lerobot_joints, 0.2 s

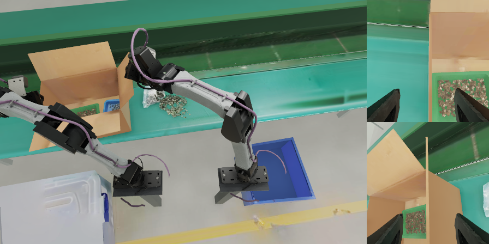R joints 55 112 110 -31 12 57, 359 209 302, 65 54 -53, 11 -76 -64, 50. L joints 64 114 107 -53 34 43, 296 626 227, 68 14 -72, 20 -98 0, 50. Camera -197 33 920, 46 -1 -89, -4 -100 -1
{"right_j1.pos": 54.6, "right_j2.pos": 112.1, "right_j3.pos": 109.7, "right_j4.pos": -30.6, "right_j5.pos": 12.4, "right_j6.pos": 56.9, "right_grip.pos": 55, "left_j1.pos": 64.1, "left_j2.pos": 113.7, "left_j3.pos": 106.8, "left_j4.pos": -52.6, "left_j5.pos": 33.5, "left_j6.pos": 43.0, "left_grip.pos": 56}

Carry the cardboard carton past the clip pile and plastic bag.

{"right_j1.pos": 55.6, "right_j2.pos": 114.3, "right_j3.pos": 109.4, "right_j4.pos": -28.3, "right_j5.pos": 12.9, "right_j6.pos": 57.7, "right_grip.pos": 55, "left_j1.pos": 63.7, "left_j2.pos": 113.4, "left_j3.pos": 101.0, "left_j4.pos": -47.8, "left_j5.pos": 33.2, "left_j6.pos": 42.6, "left_grip.pos": 55}
